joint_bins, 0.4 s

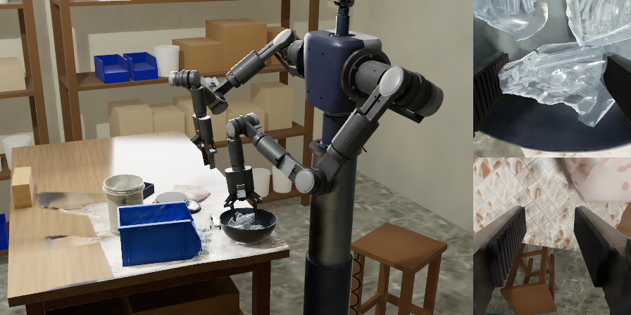R joints -42 74 53 -95 52 128 39, 403 -229 154, -15 -1 -99, 18 -98 -2, 38. L joints -117 -108 156 -83 -25 113 -145, 357 40 35, -13 5 -99, 94 -32 -13, 66. Camera 973 1687 908, -31 -89 -34, -94 33 0

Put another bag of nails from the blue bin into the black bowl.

128 128 128 128 128 128 128 135 129 129 128 129 128 125 130 255
